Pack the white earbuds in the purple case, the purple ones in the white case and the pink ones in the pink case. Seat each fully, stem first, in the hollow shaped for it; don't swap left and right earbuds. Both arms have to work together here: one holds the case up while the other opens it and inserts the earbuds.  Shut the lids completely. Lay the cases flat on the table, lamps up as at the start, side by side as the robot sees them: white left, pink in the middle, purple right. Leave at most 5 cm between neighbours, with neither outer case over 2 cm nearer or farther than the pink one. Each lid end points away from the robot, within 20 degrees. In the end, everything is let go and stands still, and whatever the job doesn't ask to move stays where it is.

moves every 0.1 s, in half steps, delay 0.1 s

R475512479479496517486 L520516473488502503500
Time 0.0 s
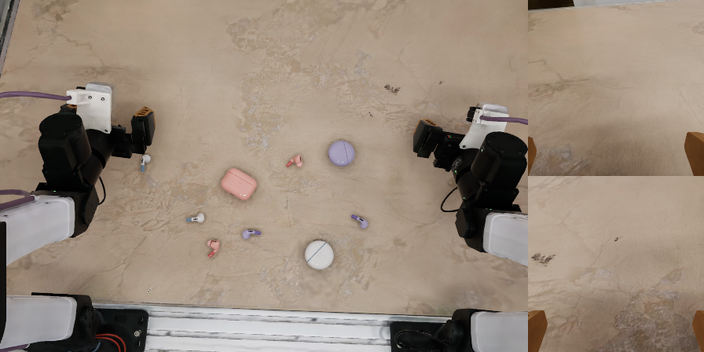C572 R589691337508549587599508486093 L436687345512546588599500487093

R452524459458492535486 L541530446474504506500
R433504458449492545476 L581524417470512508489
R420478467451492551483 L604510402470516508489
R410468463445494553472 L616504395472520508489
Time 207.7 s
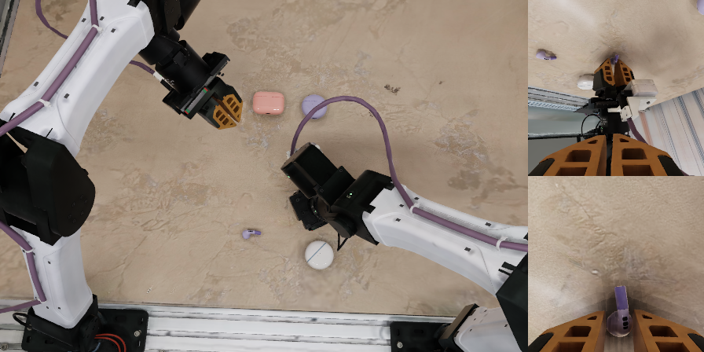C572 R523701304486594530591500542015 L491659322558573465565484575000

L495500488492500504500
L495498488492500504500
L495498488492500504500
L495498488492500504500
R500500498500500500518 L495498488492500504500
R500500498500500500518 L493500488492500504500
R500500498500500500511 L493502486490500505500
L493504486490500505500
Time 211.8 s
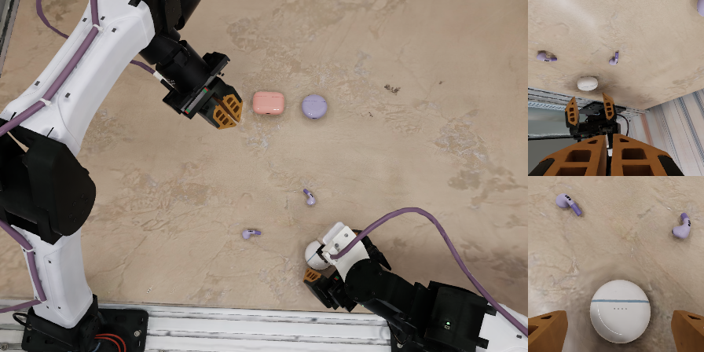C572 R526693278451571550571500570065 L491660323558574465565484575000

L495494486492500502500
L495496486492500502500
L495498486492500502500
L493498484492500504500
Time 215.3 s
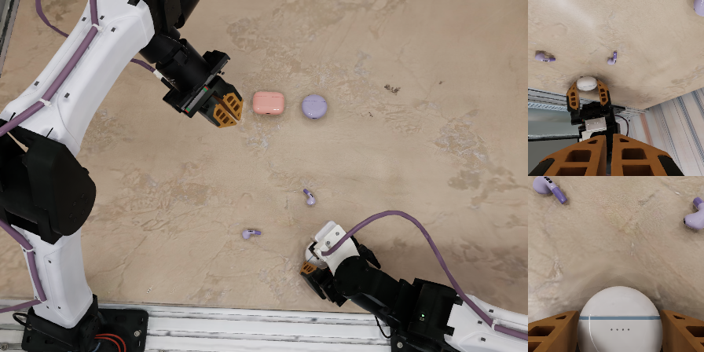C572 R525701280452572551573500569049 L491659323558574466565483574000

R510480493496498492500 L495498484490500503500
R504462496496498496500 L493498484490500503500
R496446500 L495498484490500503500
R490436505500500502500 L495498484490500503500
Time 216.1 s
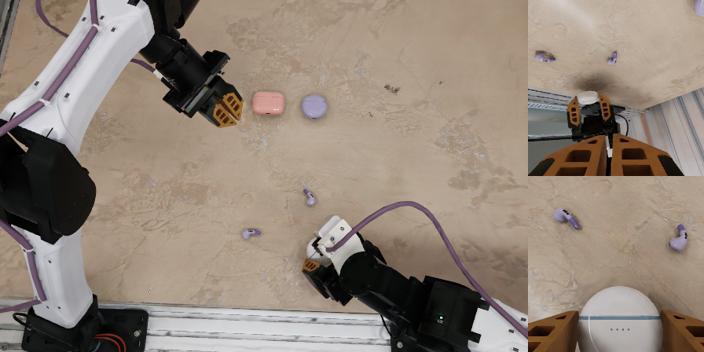C572 R525692280451571551573501569049 L491659323558574466565483574000

R498486500 L495498484490500503500
R496482502 L493498484490500503500
R496482502 L493496484492500502500
R494482502 L493496484492500502500
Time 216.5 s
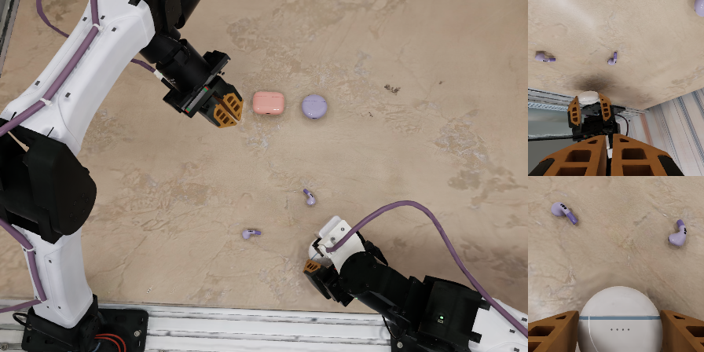C572 R525692280453572550573500569049 L491659323558574465565484574000

R496488502 L495496484492500502500
R498494500 L493496484492500502500
L493496484492500502500
L495496482492500502500
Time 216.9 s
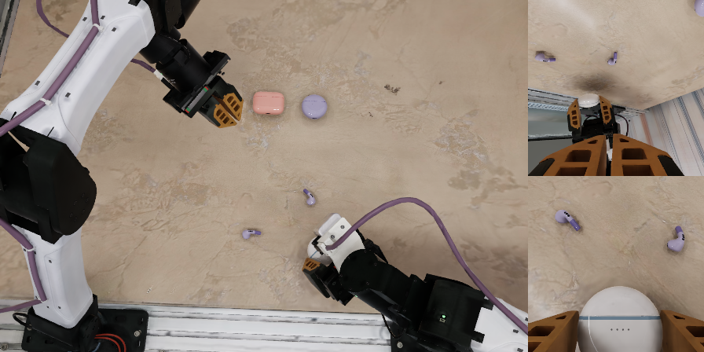C572 R525690280452572550573501569049 L491659323558574465565484574000

L495496484492500502500
L495494484492500502500
L495492486494500502500
L495494486494500502500
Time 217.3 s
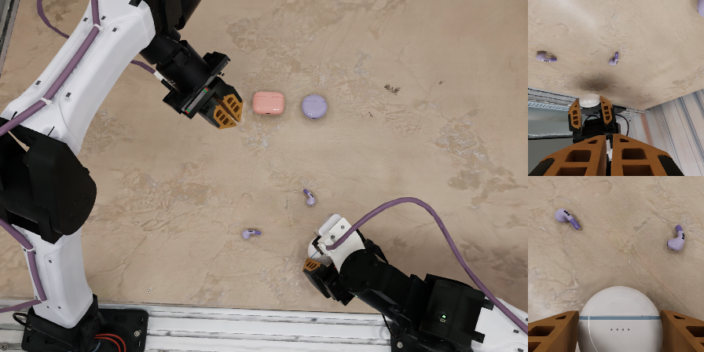C572 R525690280452572550573501569049 L491660323558573465565484575000

L495494486494500502500
L495494486494500502500
L495494486492500502500
L495494486494500502500
L495494486494500502500
L495494486494500502500
L495494486494500502500
L495494486494500502500
L495494486494500502500
L495494486494500502500
R469476526513494513500 L495494486494500502500
R439452552526486529500 L495494486494500502500
R422444579534486534500 L493494486492500502500
R419444591540484534500 L495494486492500502500
R419446591542482532500 L493494486492500502500
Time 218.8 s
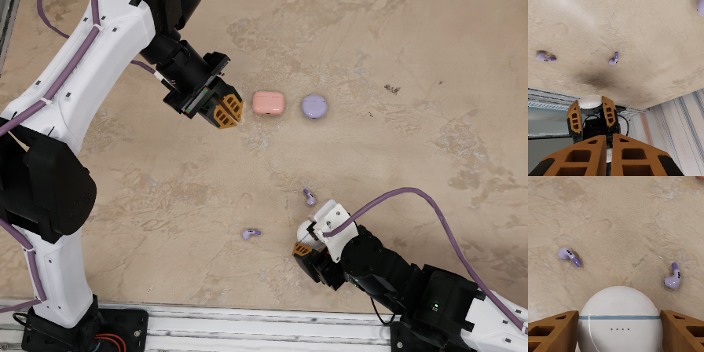C572 R520686286446564554572503569049 L491660323558573465565484575000

R419438593548482531500 L493494486494500504500
R415426595552482535500 L493496486494500504500
R415422595556484533500 L493496486494500504500
R419432595556486529500 L498496496496498502500
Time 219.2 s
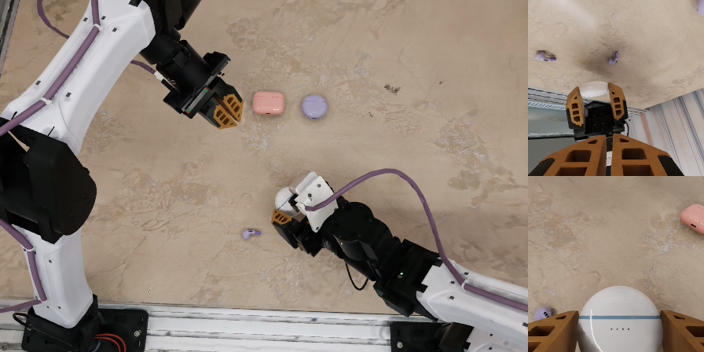C572 R511685300439551560570500572049 L491660323558573465565484575000

R423440593556488527500 L502498504500496500500
R437454582547490521500 L520516491
R450464567539492516500 L537534478498496500500
R468466540531494512500 L546550471498498500500
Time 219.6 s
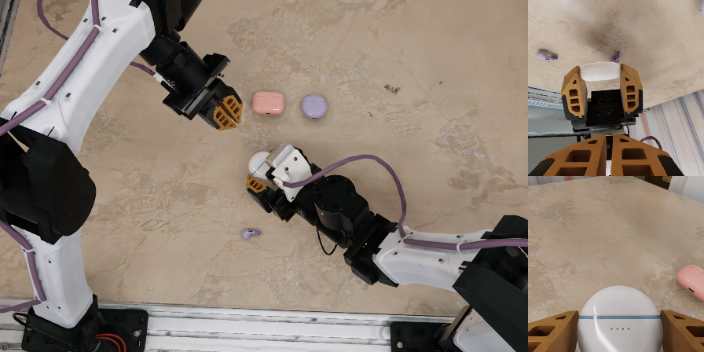C572 R499682316432531566567492573049 L491661320557573463564488575000

R483474519522494507500 L559558483508500498500
R494486504514496503500 L559550509520498491500
R498496500510496499500 L552542527525496489500
R500500500508496500500 L545524545529496484500
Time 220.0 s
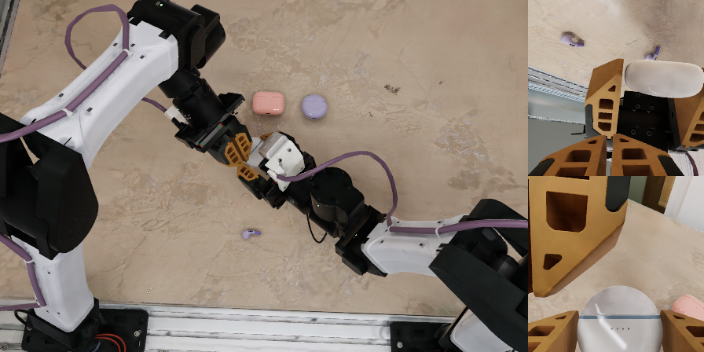C572 R496678320430523567567489573049 L494667309552571452567502575000

R500502500508496500500 L539514552529496484500
R502504500506498498500 L535510552529496484500
R502508500 L533510550527496484500
R502506498 L533510548527496484500
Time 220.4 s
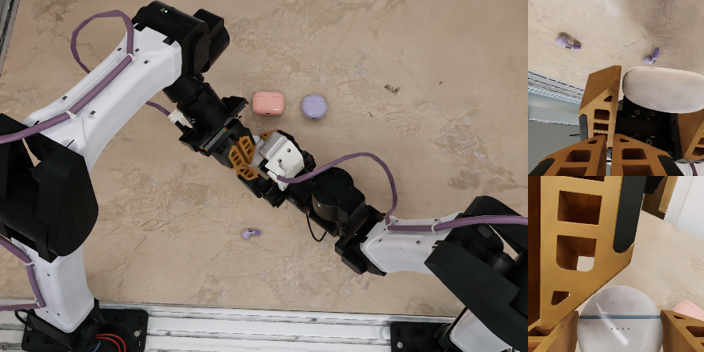C572 R495677320429520567566487574049 L495669309552572453566501575000

R504508498 L533510548527498484500
R504508498 L531508544527498486500
R504508498 L529506542525500487500
R504508498 L524506539523500487500
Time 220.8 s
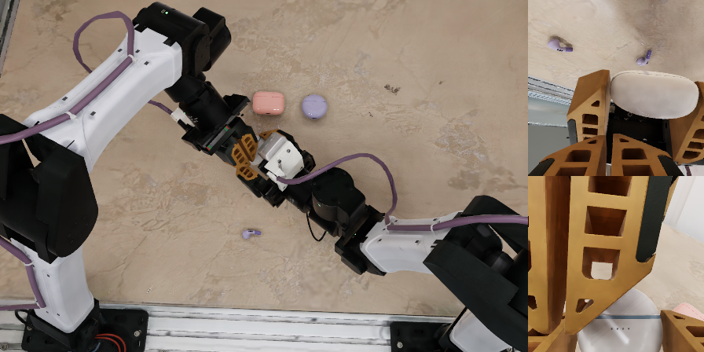C572 R495677320429520567566486574049 L496670310553572456565498576000

R504508498 L520506535519500489500
R504508498 L516504529518500491500
R504508498 L513502523514500493500
R502506498 L509502518510500495500
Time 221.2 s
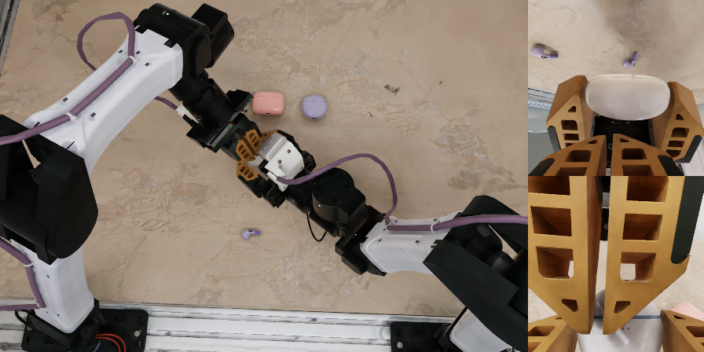C572 R495677320429520567566486574049 L498670313556573460565492576000

R500504498 L505502510506500498500
L502500504
hold
hold
